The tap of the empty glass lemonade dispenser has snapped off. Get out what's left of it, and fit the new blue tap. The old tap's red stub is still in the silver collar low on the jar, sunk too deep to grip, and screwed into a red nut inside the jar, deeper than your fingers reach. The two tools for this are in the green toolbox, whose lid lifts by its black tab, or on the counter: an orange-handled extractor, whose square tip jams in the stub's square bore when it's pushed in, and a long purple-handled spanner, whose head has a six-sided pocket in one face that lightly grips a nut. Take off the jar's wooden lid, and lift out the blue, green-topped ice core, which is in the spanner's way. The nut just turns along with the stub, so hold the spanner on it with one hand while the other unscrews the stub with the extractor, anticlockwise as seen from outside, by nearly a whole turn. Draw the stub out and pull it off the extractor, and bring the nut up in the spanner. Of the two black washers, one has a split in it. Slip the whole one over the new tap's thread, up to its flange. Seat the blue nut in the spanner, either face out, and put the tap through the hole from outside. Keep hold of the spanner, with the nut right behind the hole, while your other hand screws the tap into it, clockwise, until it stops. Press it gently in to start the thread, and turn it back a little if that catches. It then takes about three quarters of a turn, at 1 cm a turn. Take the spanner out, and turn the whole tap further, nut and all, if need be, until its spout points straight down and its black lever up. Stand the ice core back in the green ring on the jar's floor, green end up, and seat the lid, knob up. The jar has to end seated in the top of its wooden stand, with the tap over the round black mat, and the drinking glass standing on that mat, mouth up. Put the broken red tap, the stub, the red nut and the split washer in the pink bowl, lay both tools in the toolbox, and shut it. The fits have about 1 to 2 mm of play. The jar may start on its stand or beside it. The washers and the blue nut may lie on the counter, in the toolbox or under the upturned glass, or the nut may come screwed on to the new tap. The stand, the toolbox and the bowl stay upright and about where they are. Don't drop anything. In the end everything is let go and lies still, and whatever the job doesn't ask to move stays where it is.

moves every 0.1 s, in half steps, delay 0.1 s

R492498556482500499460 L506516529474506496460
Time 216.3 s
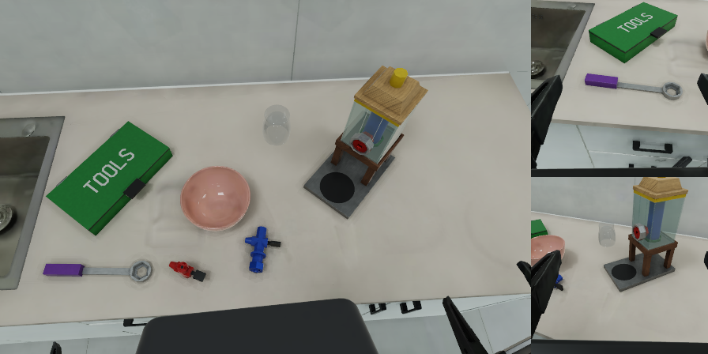C562 R569612272462498593593499538106 L415634253486519597599498514106

R482494609466498500460 L510530557450510492460
R485496623458504497460 L516550583436510493460
R478496605460500495473 L519558594440508496460
R471490598470500494485 L531564598448504500460
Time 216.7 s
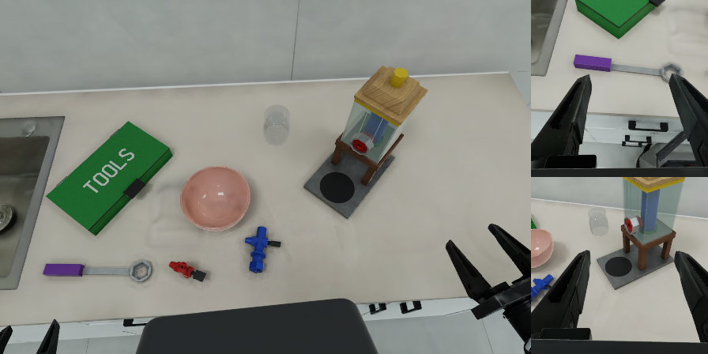C562 R568612289465517592594504535056 L416640264492546588599498511053

R476488609478508494495 L533566601456498505462
R470494612482508495500 L537566603467496508478
R474496614484510495500 L529564602479492509493
R476494615488512495500 L525560598489490509500
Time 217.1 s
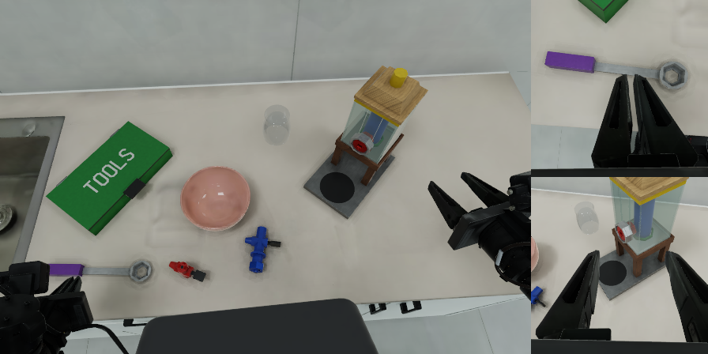C562 R564609309472531591596504528047 L421652283488566574599503514004

R476492615492514495500 L525558598497486508500
R474494614496514496500 L525558600506484504500
R474494614500514496500 L525558600510482505500
R474494614502516496500 L523558598514480503500
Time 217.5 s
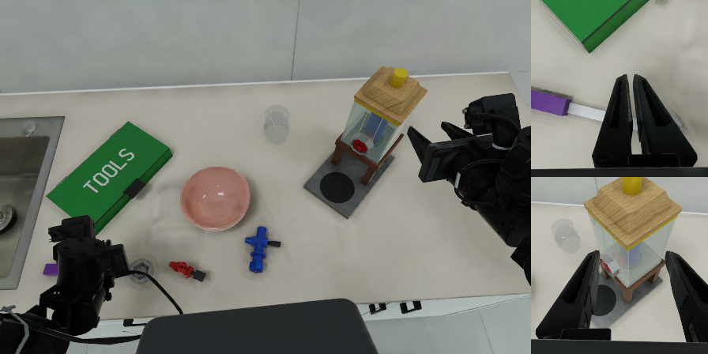C562 R561608333485536592599501516047 L426664304475565572596508526004

R474492614504516498500 L527556600520480499500
R481494571502508500500 L525558600526480498500
R488498529 L525558600528478498500
R496496504 L516540559516486499500
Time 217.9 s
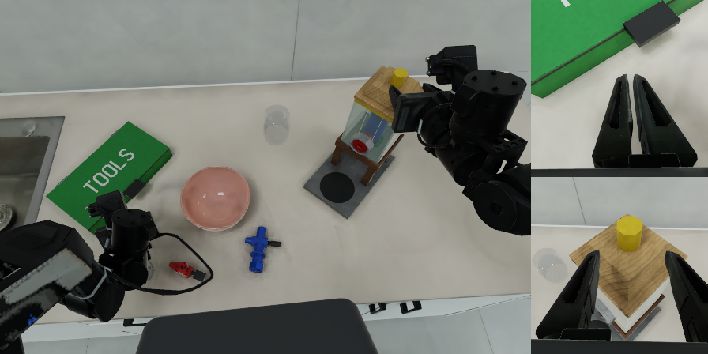C562 R558608347492535593600499509047 L430672321465554577592503540004

R496492502 L508516523506496498500
R496494500 L500494506
R496494500 L498494504
R498496500 L498494502
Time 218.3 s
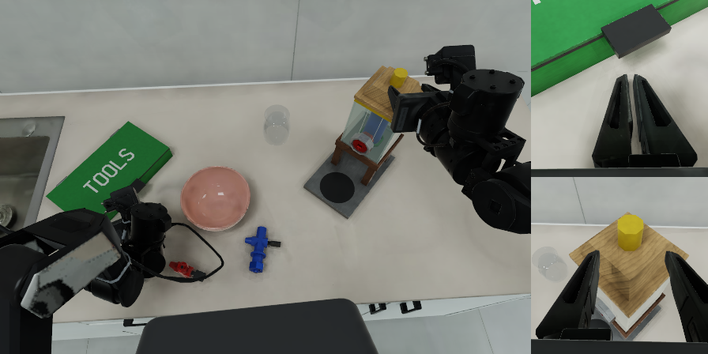C562 R558607347492536593600499509047 L431677326463551578590501543004

R498496502 L498496502
L498496502
hold
hold
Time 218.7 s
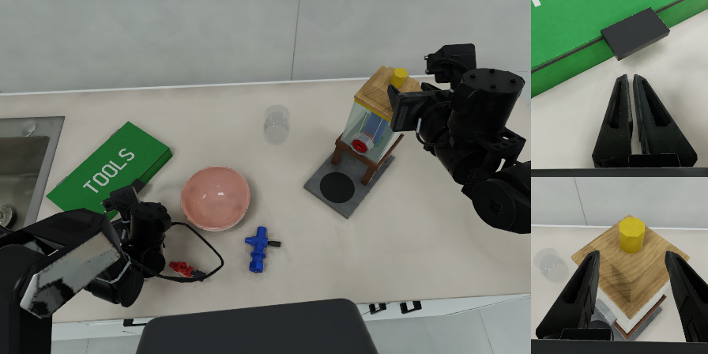C562 R558607348492535593600500509047 L432676326463551578590500543004

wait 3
R501506514 L495502514
R500512528 L490506525
R499520542502500500500 L488508531500502502500
R501528548 L486512529
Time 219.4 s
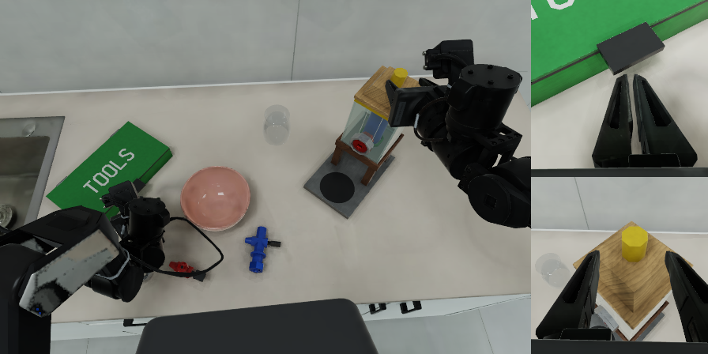C562 R557607351491533594600500509047 L431675330463549579590499543004

R501524540 L488498523
R502518530 L489480519502500500500
R503508520 L489452515506498502500
R505504514 L487430513510498503500
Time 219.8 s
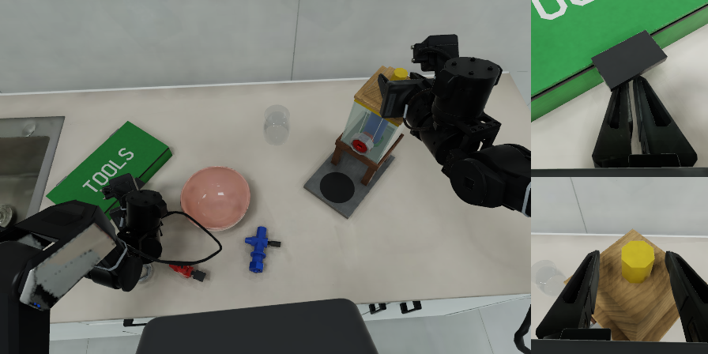C562 R556610357491533594600501509047 L430675333464551578591501541004

R504504506500500498460 L485414515512498503500
R504506502498500498460 L481412517512498503500
R504504502498500498468 L474414520510498503500
R504504502500500500479 L468416524510498503500
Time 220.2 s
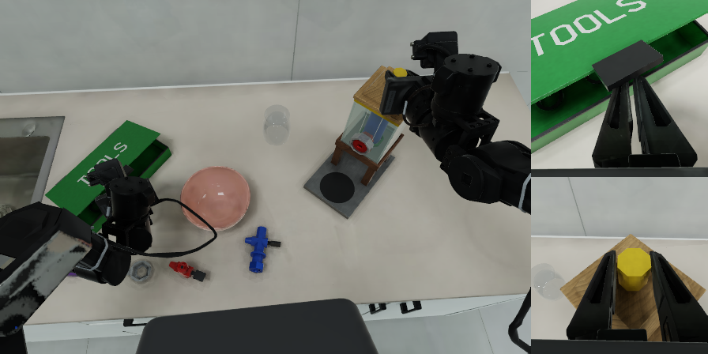C562 R556610358491533594600501509022 L427661335463546581591500542004

R504504500500500500479 L460420529512500503500
R502502500500500500479 L456424533512500505500
L447434534512498505500
L443438538512498503500
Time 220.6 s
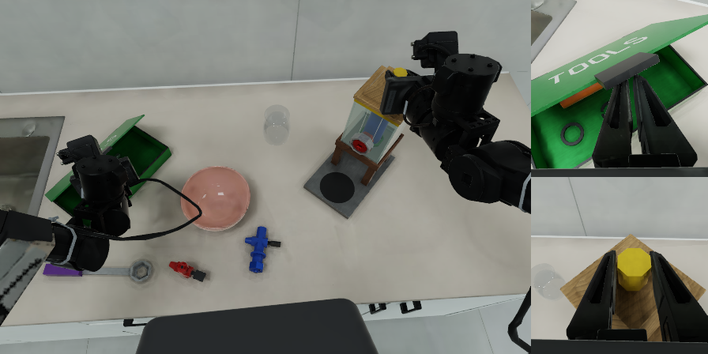C562 R557610358491533594600501509022 L419646341462539584591501541004

L437450540512498503500
L435458541510498505500
L435468543510498505500
L435476543510496505500
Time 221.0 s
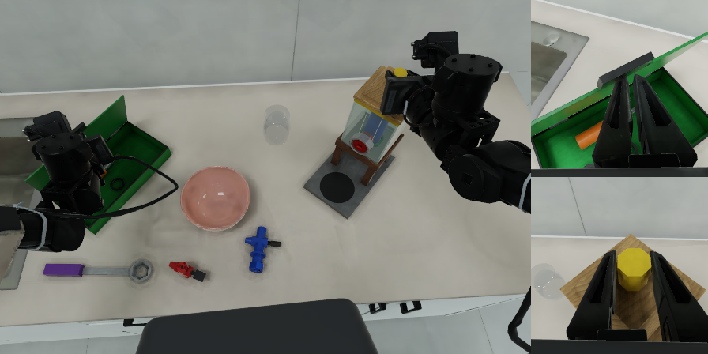C562 R557610359491533594600501509022 L408637349461532586591499541004

L439490538508496505500
L447494534506498504500
L454498527
L460500523504498502500
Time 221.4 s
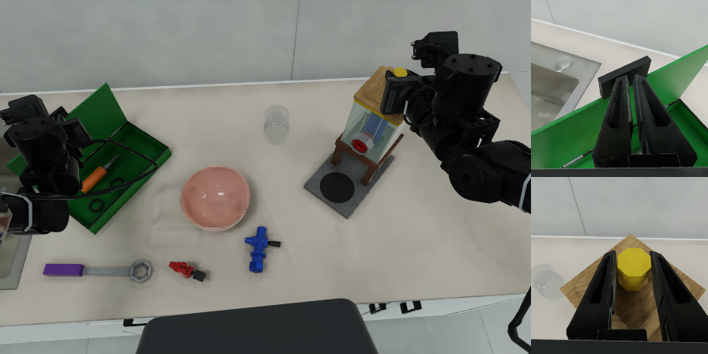C562 R557610359491533594600501509022 L399635356460527587591499542004

L475504514
L488508505
L496508502
L496506500
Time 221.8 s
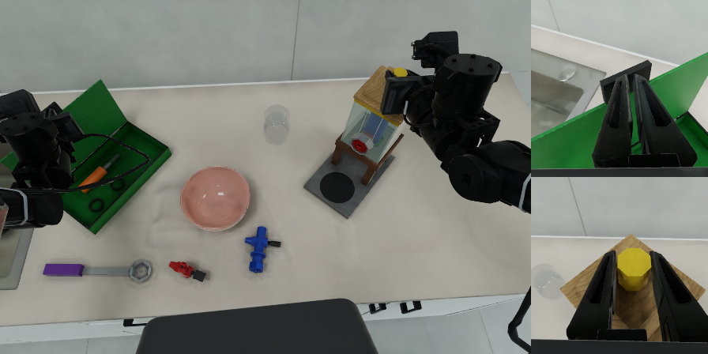C562 R557610359491533594600501509022 L396634357459525588590499543004

L496506500
L496508502
L496506500
L498506500
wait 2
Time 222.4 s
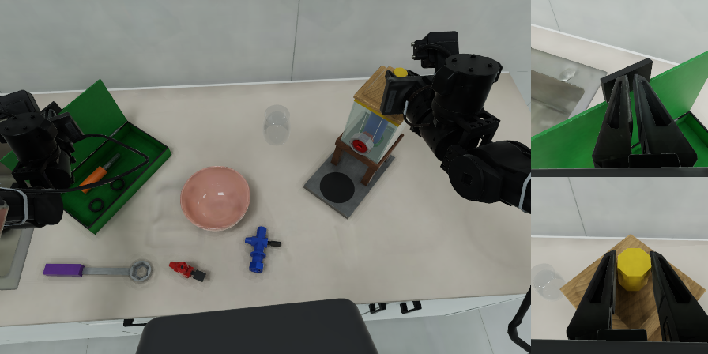C562 R557610359491533594600501509022 L396635358459526587590499543004

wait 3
R500482500 L511494483
R498464498 L521490463
R506448502 L540486445498498496500
R513434509 L557482438498496494500
R532430526506502502490 L575488429495494492540
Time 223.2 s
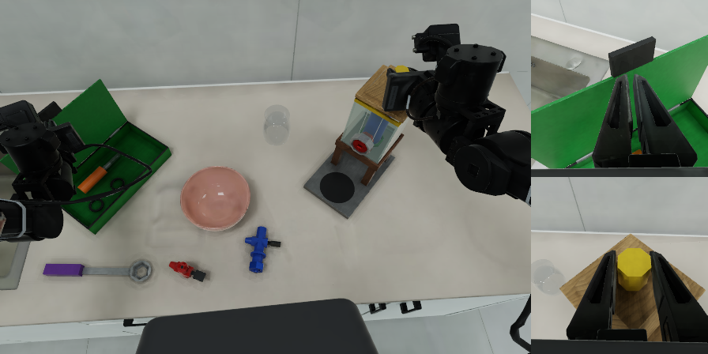C562 R557608359491537593600500509022 L399635350456528586589500545004

R547438540506502502490 L586498422491492487540
R568462557506502500490 L596502419487490485529
R581482566 L598504419487488485509
R589502571 L600506421487490485500
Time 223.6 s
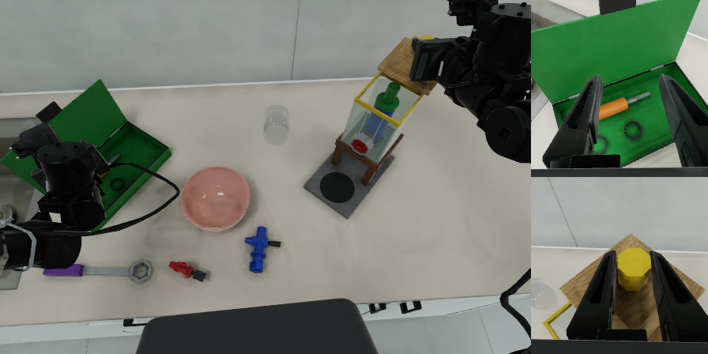C562 R569600368491535593600500510022 L415636333450539577583495556045

R589510571 L600508421487490485500
R578532564 L598512423485486483500
R568548555 L598516425485486483500
R547576540 L598522425483486485500
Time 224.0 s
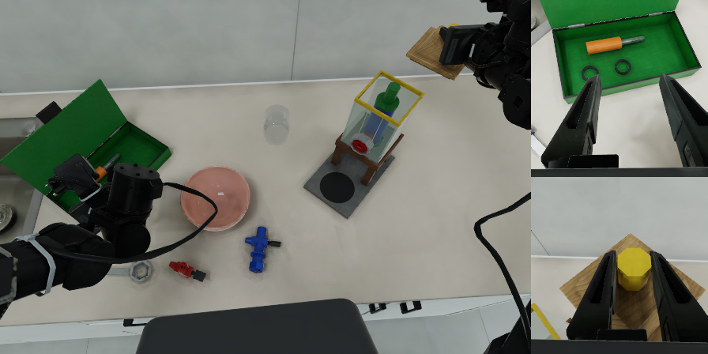C562 R585608381492535593600500509022 L432639316446553566573489568045

R536592529502500502490 L596532425479486484500
R517608515 L594542427477484482500
R511610509 L592548426476482478500
R502612504 L583560432474478476500
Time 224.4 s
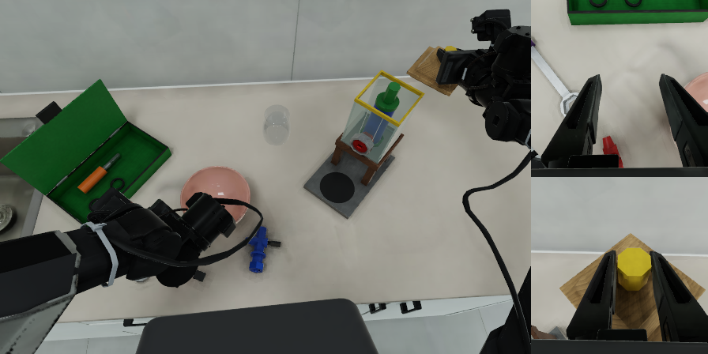C562 R590628385492535593600501509022 L449648301447569549560490580045

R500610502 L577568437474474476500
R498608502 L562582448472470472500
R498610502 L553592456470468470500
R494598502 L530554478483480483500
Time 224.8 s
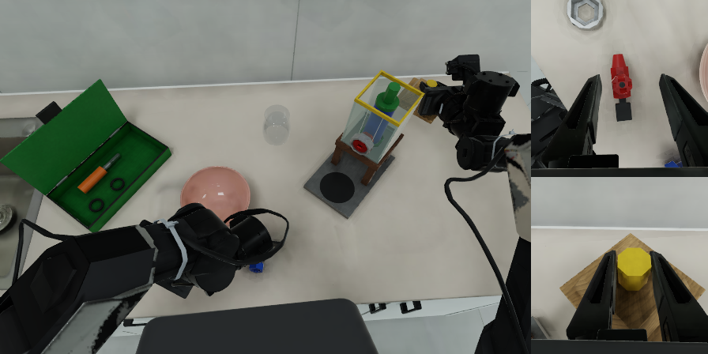C562 R591650385492535593600501509022 L462664289455587522540497592045

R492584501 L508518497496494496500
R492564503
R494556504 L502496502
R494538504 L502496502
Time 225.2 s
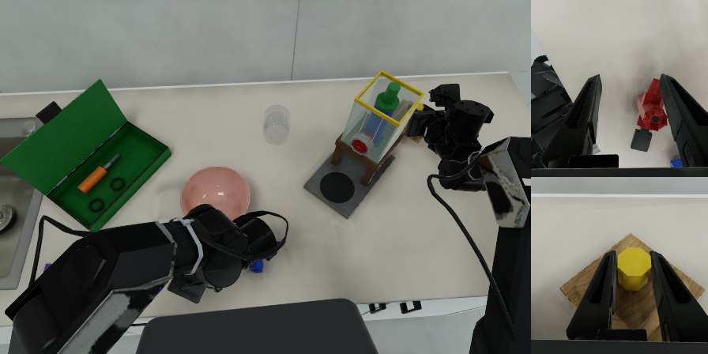C562 R591665384492536593600501509022 L463667288456588518537499593045

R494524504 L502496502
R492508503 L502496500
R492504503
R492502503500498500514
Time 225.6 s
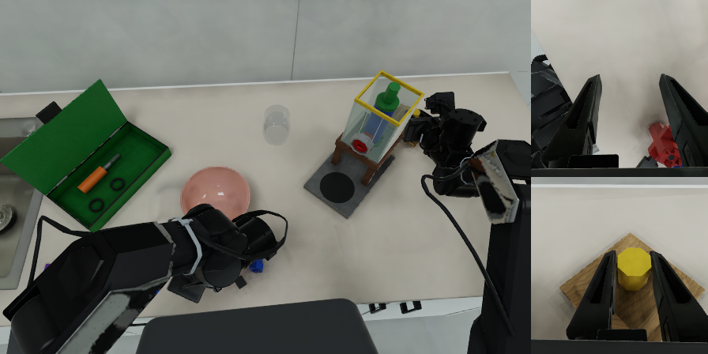C562 R591669385492534594600500509022 L464667289456588519537499593045

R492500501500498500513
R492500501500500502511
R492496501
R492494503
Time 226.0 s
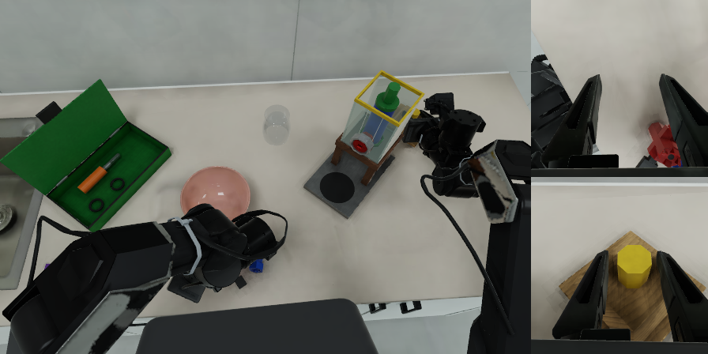C562 R591669385492534594600500509033 L464666289457588519537499593045

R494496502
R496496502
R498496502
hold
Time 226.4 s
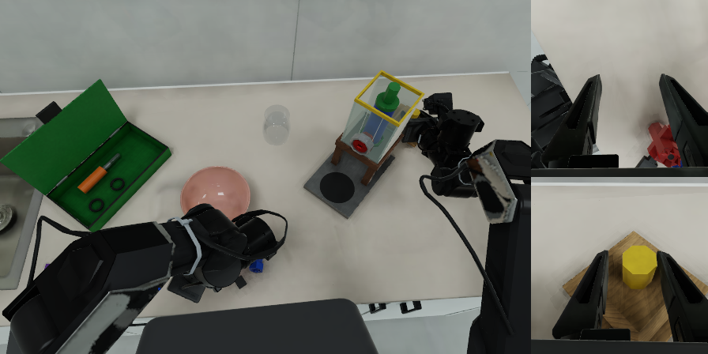C562 R590669385491534594600500509033 L464666289457588519537498593045

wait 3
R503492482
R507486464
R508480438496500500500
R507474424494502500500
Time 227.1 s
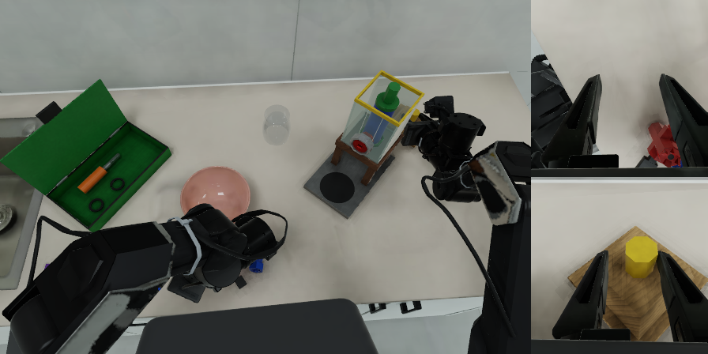C562 R590668380491535593600501509033 L464666289457588519537498593045

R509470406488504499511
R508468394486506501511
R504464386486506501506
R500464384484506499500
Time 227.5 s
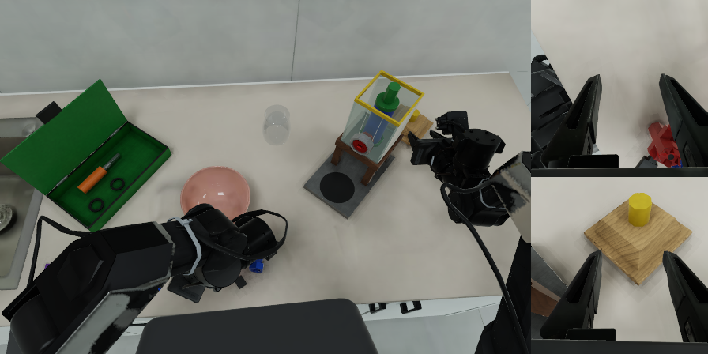C562 R590663360493543590600502507043 L464666289457588519537498593045

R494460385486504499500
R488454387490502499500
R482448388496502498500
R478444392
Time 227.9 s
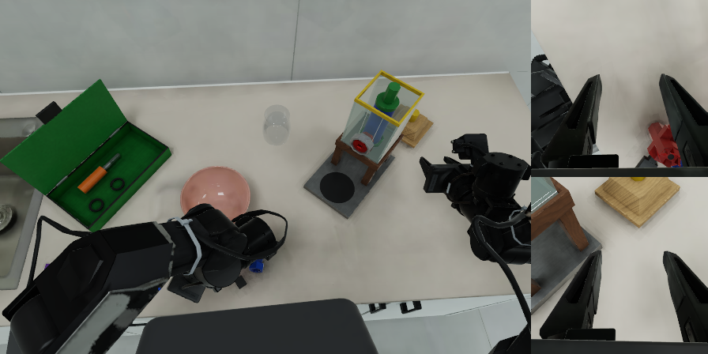C562 R589655339497550587600501503043 L464666289457588519537498593045

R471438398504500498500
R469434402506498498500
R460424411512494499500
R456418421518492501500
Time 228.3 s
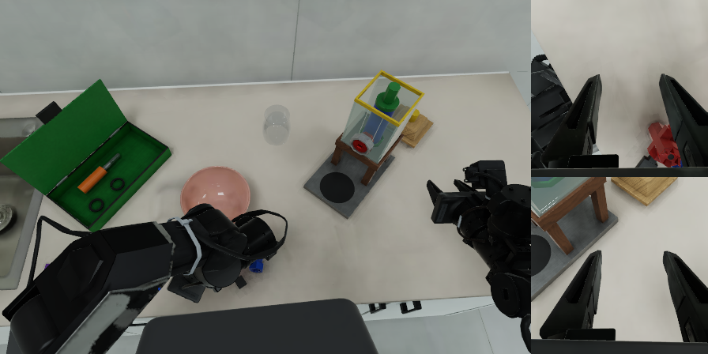C562 R583643320497547588600500504043 L464666289457588519537498593045

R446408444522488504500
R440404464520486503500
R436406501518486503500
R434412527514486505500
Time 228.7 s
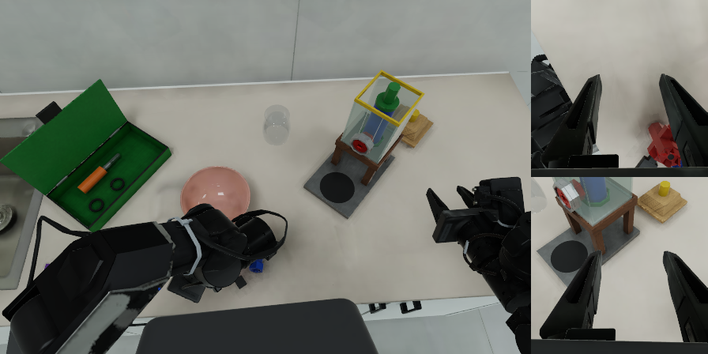C562 R574628313491537592600500510043 L464666289457588519537498593045

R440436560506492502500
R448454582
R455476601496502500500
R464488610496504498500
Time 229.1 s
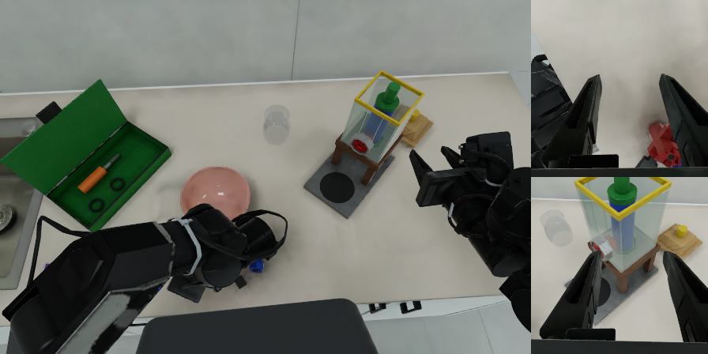C562 R562614327487532594599502513043 L464666289457588519537498593045

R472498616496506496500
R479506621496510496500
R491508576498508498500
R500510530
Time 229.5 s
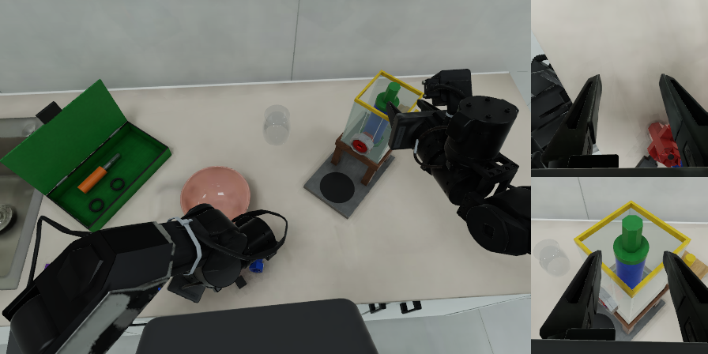C562 R557614347491534594600500509043 L464666289457588519537498593045

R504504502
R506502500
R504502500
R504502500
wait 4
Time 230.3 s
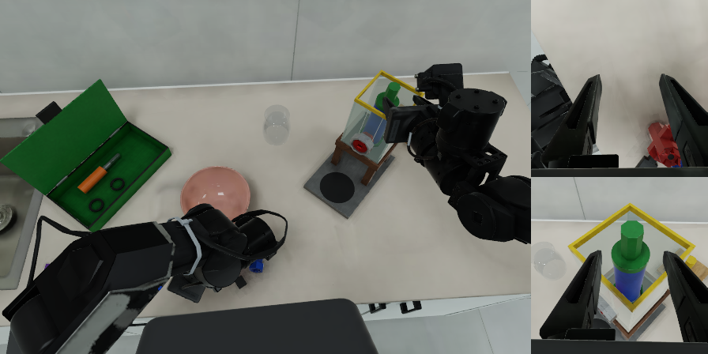C562 R558614348492534594600500509043 L464666289457588519537498593045

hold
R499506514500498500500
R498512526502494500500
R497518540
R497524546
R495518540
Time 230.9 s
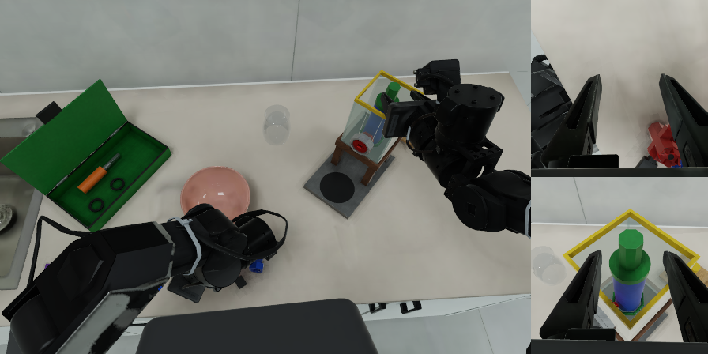C562 R558617354490533594599501510044 L464666289457588519537498593045

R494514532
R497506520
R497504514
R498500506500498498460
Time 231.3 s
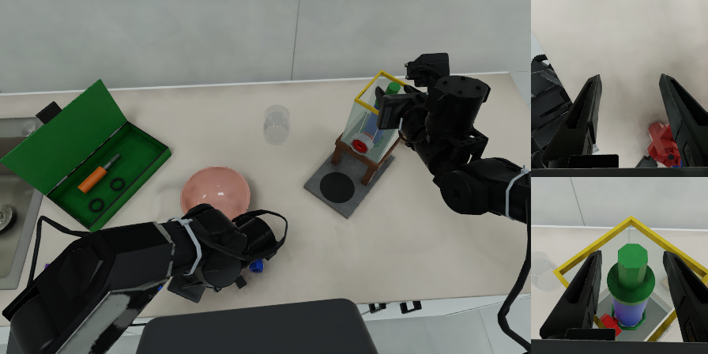C562 R557619358490533594599501510043 L464666289457588519537498593045

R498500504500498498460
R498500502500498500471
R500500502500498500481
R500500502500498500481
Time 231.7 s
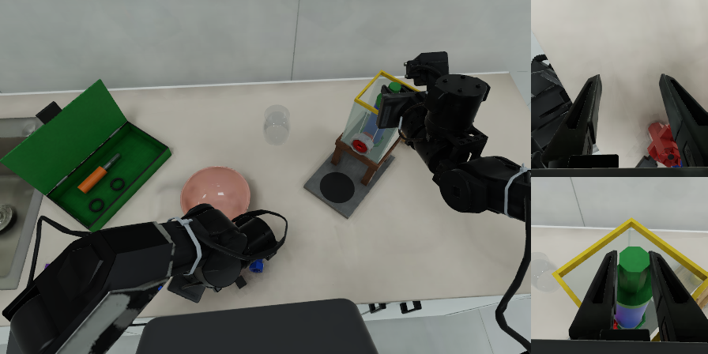C562 R557619358489533594599500511020 L464666289457588519537498593045

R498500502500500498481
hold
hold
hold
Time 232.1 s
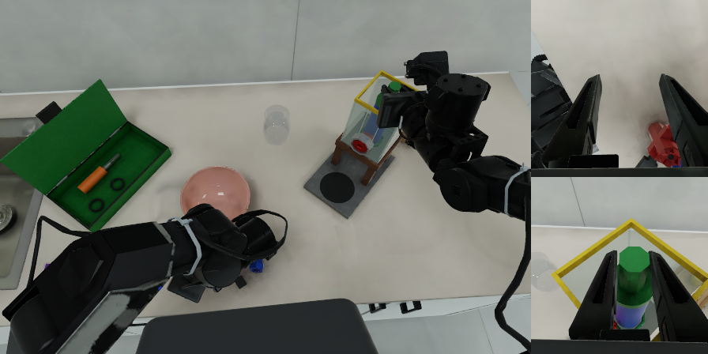C562 R557619358489533594599500511020 L464666289457588519537498593045

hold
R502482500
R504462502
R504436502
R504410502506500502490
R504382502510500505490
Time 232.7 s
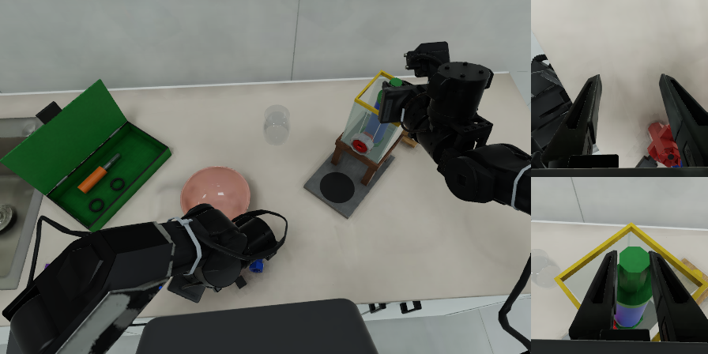C562 R557615359490538592599499512020 L464666289457588519537498593045

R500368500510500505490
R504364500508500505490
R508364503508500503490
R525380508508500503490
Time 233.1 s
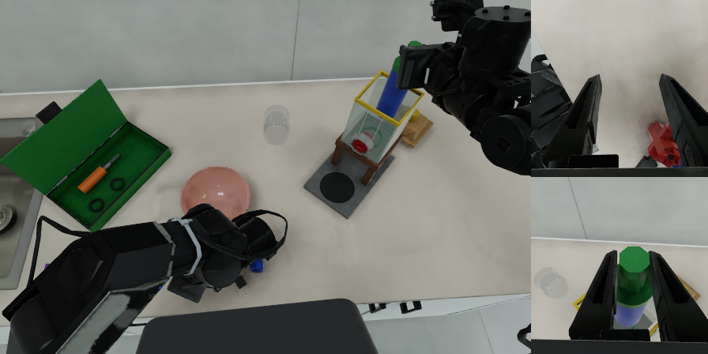C562 R558591359490536593599499511020 L464666289457588519537498593045

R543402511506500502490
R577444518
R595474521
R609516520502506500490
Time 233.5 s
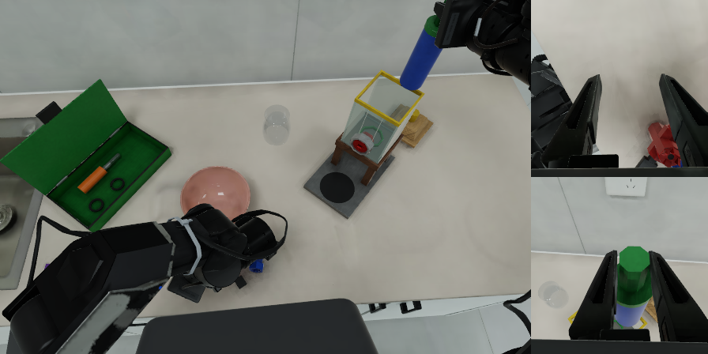C562 R567580362488535593599500513020 L464666289457588519537498593045

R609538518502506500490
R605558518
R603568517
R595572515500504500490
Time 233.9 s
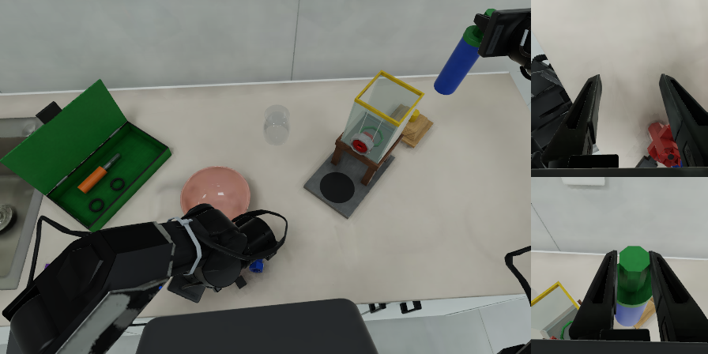C562 R587590366489535593599500511020 L464666289457588519537498593045

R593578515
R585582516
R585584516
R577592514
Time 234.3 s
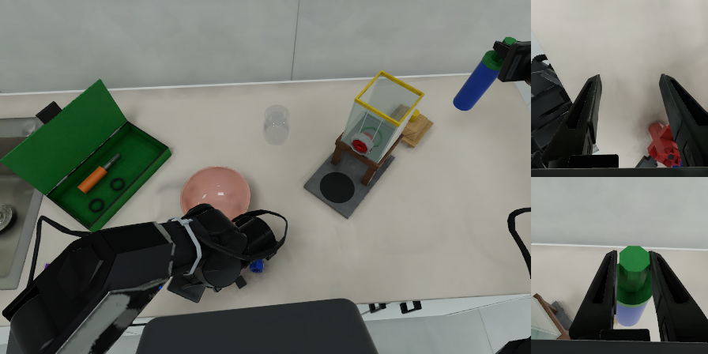C562 R604606369490536593599500510020 L464666289457588519537498593045

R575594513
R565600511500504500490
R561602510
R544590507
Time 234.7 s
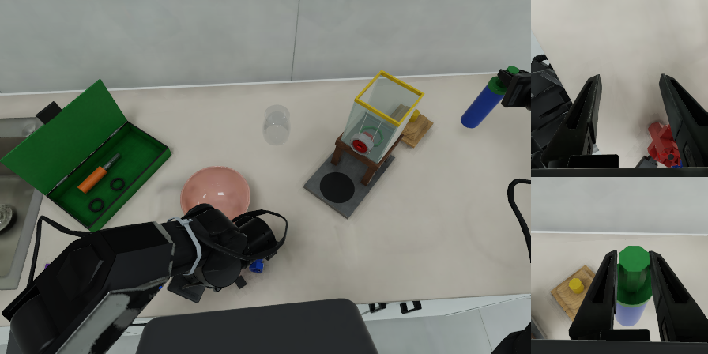C562 R619628372492536593600500509020 L464666289457588519537498593045

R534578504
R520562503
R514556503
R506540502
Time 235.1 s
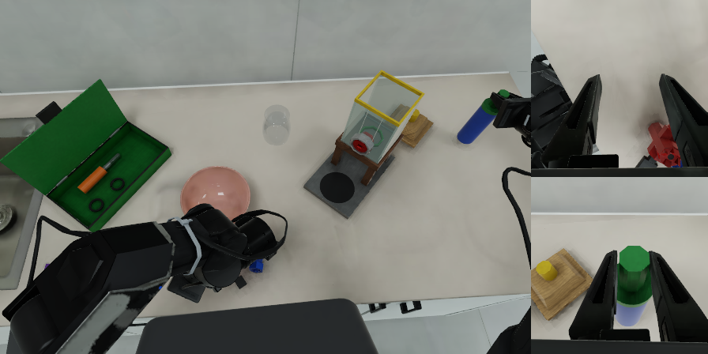C562 R624643373492536593600501508020 L464666289457588519537498593045

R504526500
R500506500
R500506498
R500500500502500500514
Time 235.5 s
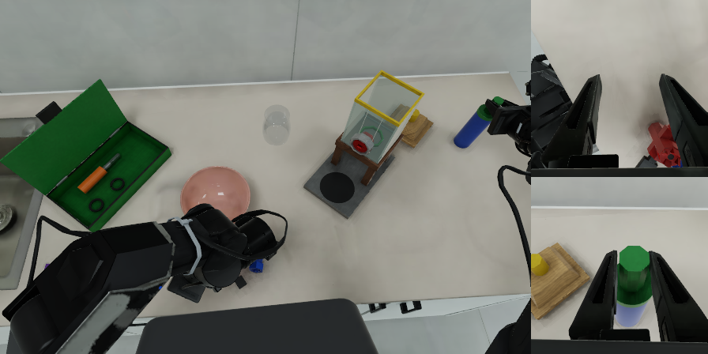C562 R624646373492535593600500508020 L464666289457588519537498593045

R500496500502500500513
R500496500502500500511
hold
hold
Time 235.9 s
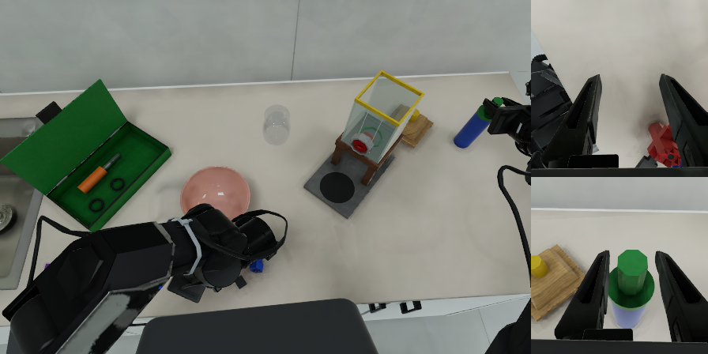C562 R624645374492534594600499509032 L464666289457588519537498593045

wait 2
R500494478 L516468499503514490500
R499490458498500502500 L532438498507528480500
R493484435 L554434500508538476500
R483476425 L566452501503546480500
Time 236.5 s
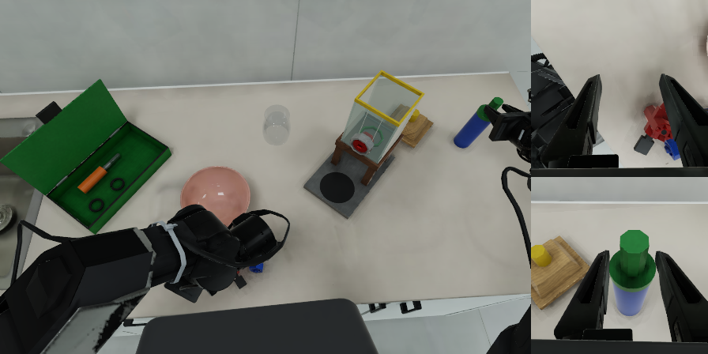C562 R624645367492535593600501508032 L469657289469591528551491586045

R464482409498498500540 L568494499495548492500
R453488398498498498540 L568516497490548497500
R440490393498498498540 L560548496488542505500
R431494395496498500523 L550572496485534511500
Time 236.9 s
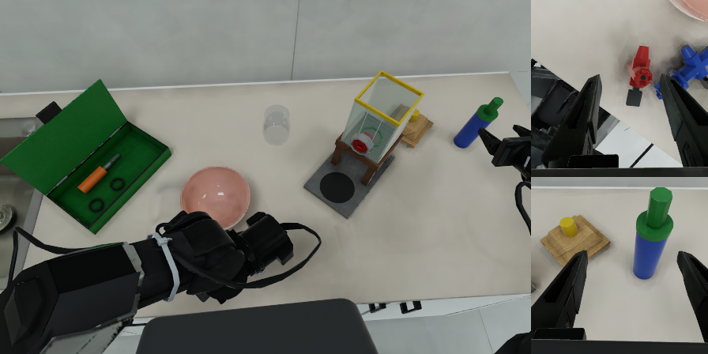C562 R616643348492536593600500509077 L481659289482593531576494565045

R423496398496498500510 L528554496489520509500
R417496404498498500500 L512524497496506504500
R408498409498498502500 L504500500
R404500417496498502500 L504498500
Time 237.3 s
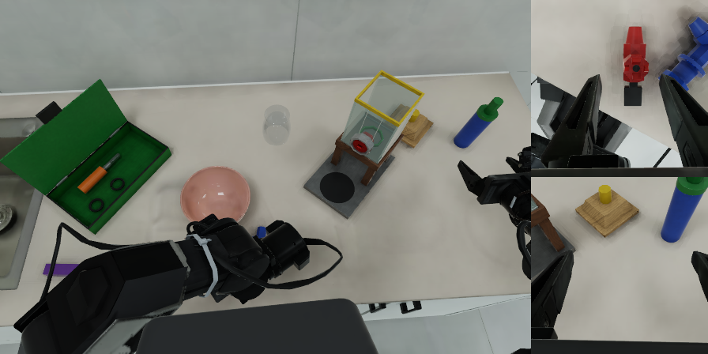C562 R604643332492539592600500508087 L484666288479594528581501558045

R393504430496496500500
R386504440496494500500
R377508459496492502500
R373510475496492502500
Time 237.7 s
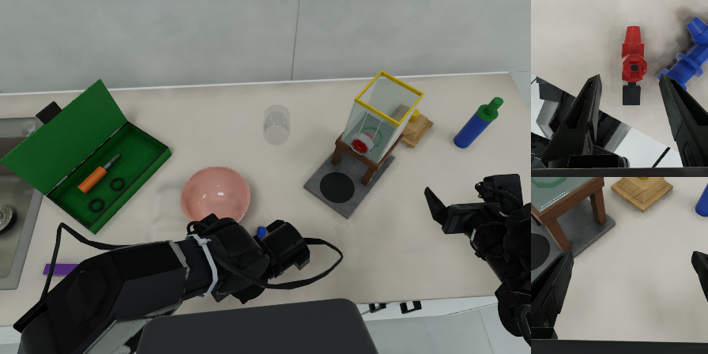C562 R582645319494542591600499507087 L484666288480594528581500558045

R368516498496490502500
R366522516494490502500
R371524537494492500500
R376524547494492500500
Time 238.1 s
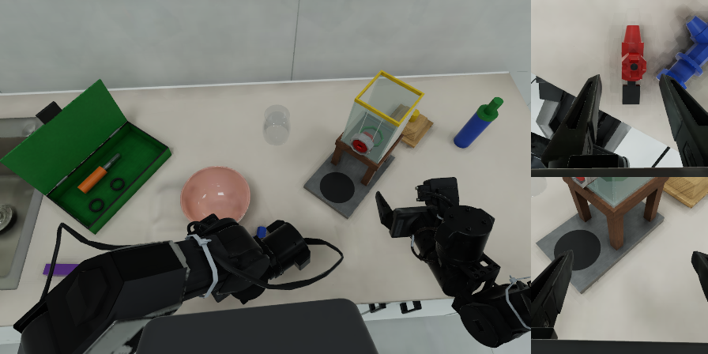C562 R562647320493544590600500508087 L485666288480594528581500558045

R386526558496494500500
R391526566496496500500
R396528575
R400524579496496500500
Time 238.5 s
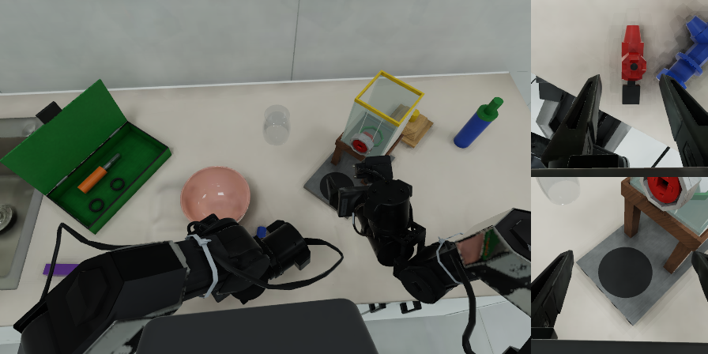C562 R539652334491546588599499511087 L485666288480594528581500558045

R406526583
R409524588496498502500
R413526592
R417524592
